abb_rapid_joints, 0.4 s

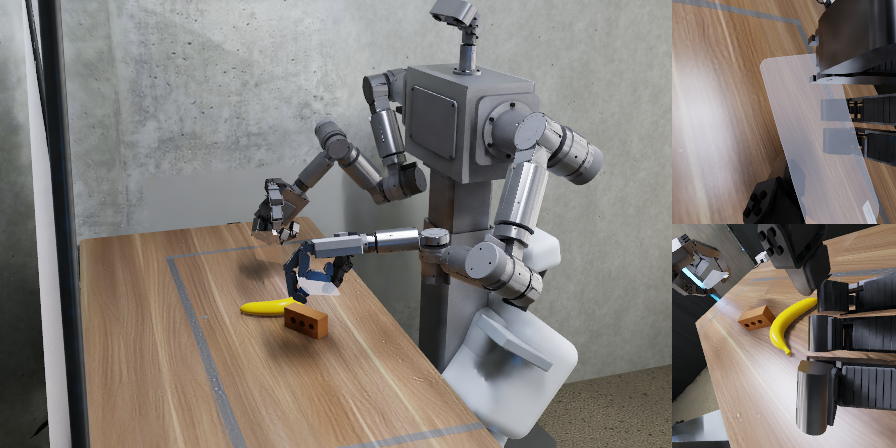R joints -96 117 -133 126 120 99 84, 436 -180 142, 24 90 -36, -15 40 90, 0, tips -62 -86 117, -59 -92 116, -31 -93 94, -6 -90 64. L joints -121 -65 -10 104 -127 62 -75, 455 200 147, 6 4 -100, 98 18 6, 31, tips -58 88 123, -60 125 120, -36 146 125, -11 105 32. Camera 946 1677 875, -32 -88 -34, -94 34 0
T_ROB_R: MoveAbsJ [-96.2,117.3,-133.4,126.4,119.7,98.7,84.0], vmax, fine, tool0;
T_ROB_R: g_MoveTo 0.0;
T_ROB_R: Set_thumb [-61.8,-85.7,117.3];
T_ROB_R: Set_index [-58.8,-91.6,115.7];
T_ROB_R: Set_middle [-31.4,-92.9,94.5];
T_ROB_R: Set_ring [-5.7,-90.1,63.8];
T_ROB_L: MoveAbsJ [-121.1,-65.4,-9.8,103.7,-127.0,62.5,-75.2], vmax, fine, tool0;
T_ROB_L: g_MoveTo 30.8;
T_ROB_L: Set_thumb [-57.6,88.0,123.4];
T_ROB_L: Set_index [-60.3,124.8,119.6];
T_ROB_L: Set_middle [-35.7,145.7,124.7];
T_ROB_L: Set_ring [-11.1,104.8,32.2];

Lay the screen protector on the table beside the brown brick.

T_ROB_R: MoveAbsJ [-90.1,116.5,-127.2,122.0,124.6,103.3,81.8], vmax, fine, tool0;
T_ROB_R: Set_middle [-31.4,-92.6,94.0];
T_ROB_R: Set_ring [-5.7,-90.1,64.0];
T_ROB_L: MoveAbsJ [-119.1,-61.6,-9.6,104.0,-124.4,61.7,-80.1], vmax, fine, tool0;
T_ROB_L: g_MoveTo 30.9;
T_ROB_L: Set_thumb [-56.8,88.2,122.9];
T_ROB_L: Set_index [-60.3,124.9,119.6];
T_ROB_L: Set_ring [-11.1,104.8,32.3];
